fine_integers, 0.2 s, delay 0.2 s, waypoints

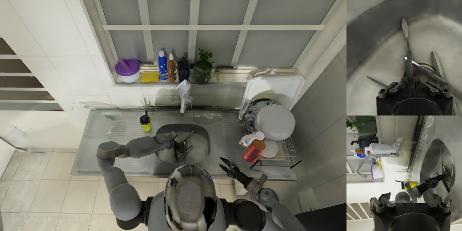R 303 -205 193, 69 70 -17, -12 -12 -99, 85. L 529 30 -97, 33 -38 -87, -75 -66 0, 13. Camera -101 30 1287, 54 3 -84, 3 -100 -2
30311,-20528,19297,-16456,6752,-5685,8493,52887,2966,-9682,25921,-11633,6923,1338

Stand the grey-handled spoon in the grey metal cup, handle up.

30283,-20534,19309,-16425,6765,-5720,8610,52426,3472,-7114,25850,-11865,6928,0
